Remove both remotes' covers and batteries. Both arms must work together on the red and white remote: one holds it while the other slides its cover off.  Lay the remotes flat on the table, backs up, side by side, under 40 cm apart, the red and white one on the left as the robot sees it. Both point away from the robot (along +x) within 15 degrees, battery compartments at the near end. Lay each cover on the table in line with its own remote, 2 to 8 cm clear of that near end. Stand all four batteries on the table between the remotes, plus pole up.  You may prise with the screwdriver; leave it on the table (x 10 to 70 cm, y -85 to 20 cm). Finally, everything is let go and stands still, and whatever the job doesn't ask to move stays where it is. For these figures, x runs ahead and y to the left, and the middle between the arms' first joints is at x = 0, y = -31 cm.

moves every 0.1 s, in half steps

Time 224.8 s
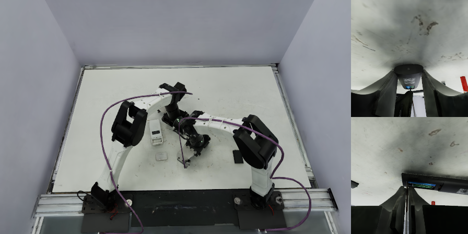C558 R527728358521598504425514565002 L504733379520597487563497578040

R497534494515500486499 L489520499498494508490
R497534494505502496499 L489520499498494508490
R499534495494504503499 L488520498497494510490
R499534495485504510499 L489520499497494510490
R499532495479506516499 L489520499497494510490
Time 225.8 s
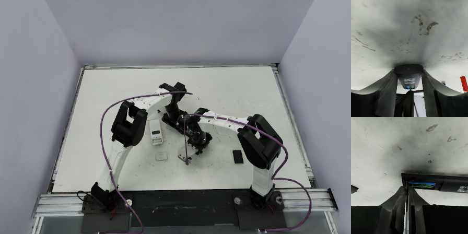C558 R528728358511599497426510566002 L504733379520597487563497578040

R495532493471502523499 L489520499498494508490
R495532493471502523499 L489520499497494510490
R495532493472502521499 L489520499497494510490
R493532492478500515499 L489520499497494510490
R493532492483498509499 L488520498497494510490
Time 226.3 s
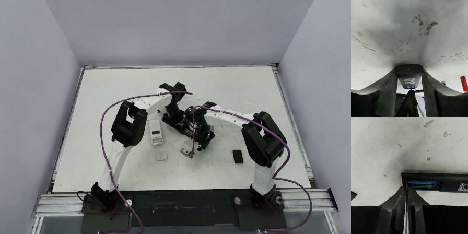C558 R528728358499599486426509567002 L504733379520597487563497578040

R493532492486498504499 L489520499498494508490
R493532492489498503499 L489520499497494510490
R493532492490498501499 L489520499497494510490
R493532492490498501499 L489520499497494510490
R493532492490498501499 L489520499498494508490
R493532492490498501499 L489520499498494508490
R493532492490498501499 L489520499497494510490
R493532492490498501499 L489520499497494510490
R493532492490498501499 L489520499497494510490
R493532492490498501499 L489520499497494510490
R493532492490498501499 L489520499497494510490
R493532492493498505499 L489520499498494508490
R494530490498498508499 L489520499498494508490
R494530490500498512499 L489520499497494510490
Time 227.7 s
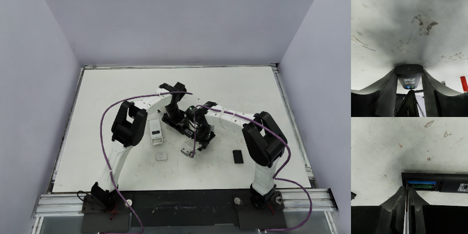C558 R528728358497599486425507566002 L504733379520597487563497578040

R494528490503498515499 L489520499497494510490
R494528490503500515499 L488520498497494510490
R494526490503500515499 L489520499497494510490
R494526490504500514499 L489520499497494510490
R493524489504500514499 L489520499497494510490
